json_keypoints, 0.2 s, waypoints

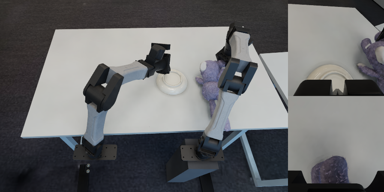R 476 -417 96, 23 -33 -92, -82 -57 0, 42. L 417 -111 109, 61 -60 -52, -49 -80 36, 0. Camera -184 33 846, 51 -1 -86, 1 -100 1
{"right": {"points": [448.6, -377.4, 206.2, 501.6, -399.6, 96.3, 450.1, -435.0, 96.4]}, "left": {"points": [344.0, -38.2, 171.5, 411.8, -118.5, 112.8, 421.5, -102.6, 105.6]}}

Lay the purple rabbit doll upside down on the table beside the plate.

{"right": {"points": [448.7, -376.8, 204.8, 485.8, -409.2, 94.7, 465.8, -422.9, 94.7]}}
